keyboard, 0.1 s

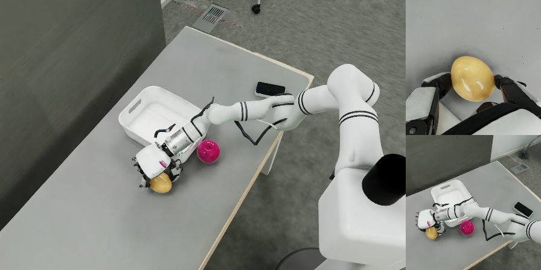R -145 1109 509, -8 100 -3, -93 -8 -36, 64, tips 36 28 149, 36 117 157, 9 70 85, -9 71 80, -29 73 76. Camera 1143, 0 85 53, 100 0 0

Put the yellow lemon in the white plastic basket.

> d1 r6 s1 x43
